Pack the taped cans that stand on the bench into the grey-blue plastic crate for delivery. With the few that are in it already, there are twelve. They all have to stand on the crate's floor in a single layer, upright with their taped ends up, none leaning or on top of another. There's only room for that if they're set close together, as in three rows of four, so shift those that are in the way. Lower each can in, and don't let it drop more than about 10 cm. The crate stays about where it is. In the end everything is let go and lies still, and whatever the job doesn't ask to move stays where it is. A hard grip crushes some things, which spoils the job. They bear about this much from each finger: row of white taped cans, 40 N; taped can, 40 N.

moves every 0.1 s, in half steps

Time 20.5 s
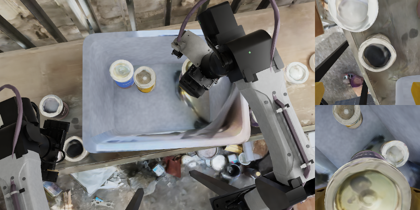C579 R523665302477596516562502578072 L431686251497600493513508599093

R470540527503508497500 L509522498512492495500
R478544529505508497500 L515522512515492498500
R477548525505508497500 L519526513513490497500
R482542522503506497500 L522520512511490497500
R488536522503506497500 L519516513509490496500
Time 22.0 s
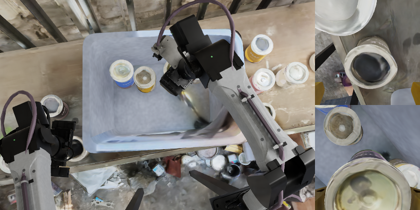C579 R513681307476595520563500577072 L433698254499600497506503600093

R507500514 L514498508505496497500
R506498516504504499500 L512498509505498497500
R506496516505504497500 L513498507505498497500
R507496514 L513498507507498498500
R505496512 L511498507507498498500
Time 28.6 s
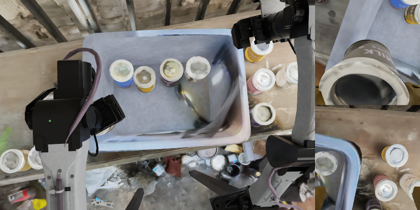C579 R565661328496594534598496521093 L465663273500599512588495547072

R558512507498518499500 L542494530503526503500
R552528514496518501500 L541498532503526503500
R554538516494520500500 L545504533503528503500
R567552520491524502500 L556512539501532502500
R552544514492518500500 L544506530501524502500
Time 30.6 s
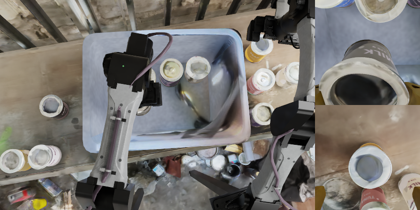C579 R584692337501599517599501488093 L486686289500600497600501506072

R502526499494504500500 L521498516506510500500
R502524499494504500500 L520498511504508499500
R502516499 L517494513506508500500
R502508499 L515488512508506500500
R502502499 L513486512508506500500
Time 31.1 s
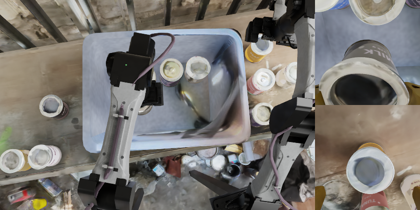C579 R584695337501599514599501487093 L487688289499600496600501504072

L514486510506506500500
L512486509506506500500
L511488507506504500500
L505494503
L501494502
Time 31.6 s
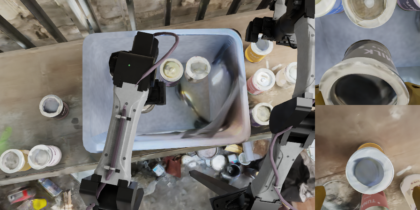C579 R584695337501599514599501486093 L489687290500600499600500502072

L499494502
L499494502
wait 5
R501514496496500501500 L502518494498500501500
R502528494491500502500 L505538489495502503500
R502548494489500501500 L503566482491502502500
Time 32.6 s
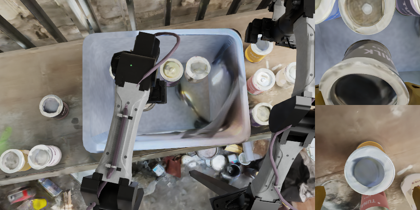C579 R584697337501599511599501486093 L490691292499600500600501501072

R502558499489500503500 L500578477491502502500
R502554501491500502500 L496576482
R502554501491500502500 L496566482
R501542502 L499548489500500500500
R501534502 L498538493
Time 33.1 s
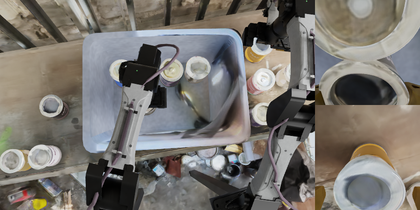C579 R584706337500600507599501486093 L490707292499600499600501501072

R502522501 L499520504500500500500
R502516499 L499512510
R501514496498500501495 L498512516498500499500
R501514496498500501495 L500512523
R501512496498500501490 L499516520
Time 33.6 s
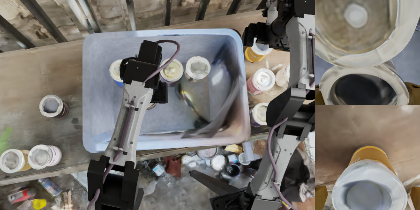C579 R584707338500600507599501486087 L491707297500600502600500500072

R501512496498500501490 L501516521
R501512496498500501490 L504520516494498500500
R499512496498500501490 L510522511494498500500
R499508498498500501490 L510522503494498500500
R498502499500500500490 L511520497494498500500
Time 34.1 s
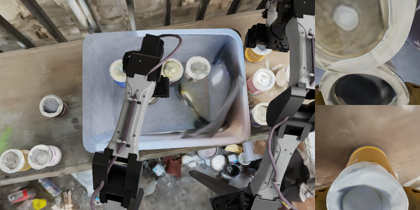C579 R585709337500600506599501486068 L493708301500600502600500500072

R498488499502500501490 L508518494494498500500
R498474499504500501490 L504516493494498500500
R497446497506500500495 L500516492494496500500
R493418494511500499495 L500516492494496500500
R488390497517496498495 L500516492494496500500
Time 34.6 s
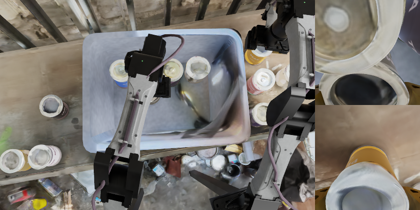C579 R584708335500600502599501486066 L494708301500600502600500499072

R485362502528492497505 L498516491494496500500
R485356509532492496500 L500516494494496500500
R480348505534488497500 L499512496496498501514
R478356498532484496500 L500506500498498499510
R476374498528484495500 L502504501500498500505
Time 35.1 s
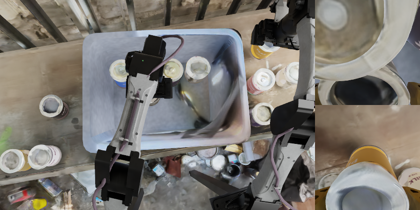C579 R584692334501599513599500488066 L494710300499600500600501501083

R472370495530482496500 L501488502
R467366491533480494500 L501470502502500499500
R467374491530480496500 L502468507
R461368484531478494500 L497436505509502498500
R454366478533474494500 L489406501511504497500
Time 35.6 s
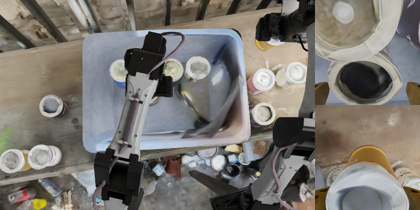C579 R582676333502597526600499496066 L494704300499600499600501501082

R442362468533472494500 L466384497517510498509
R432358459533470494500 L443366497524514496509
R429382456524470494500 L425368495525518498508
R428410452516472496500 L416370497527518499500
R431430455511476499500 L422382496527520501500
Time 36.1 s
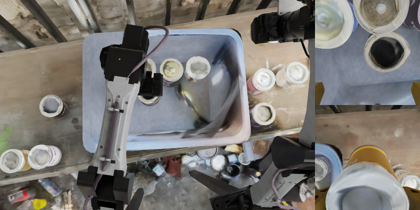C579 R571658328500593537599495511066 L483688299500600506600500496093

R451444466511482499500 L448414495518518501500
R448450462506482500500 L446422492518520503500
R440456453502480501500 L439420490519520505500
R427456448502478501500 L424408484521522506500
R442452462508482500500 L440416484519516505500
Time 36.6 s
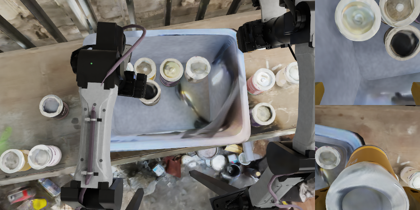C579 R561657322497594533598496521066 L472679297500599512599502488093

R445456457504482501500 L438420484519518505500
R445468450500482500500 L434422485521520508500
R433474449498480499500 L420418483522522510500
R447470459502484501500 L438426484521518508500
R449474458500484500500 L437434481516520508500
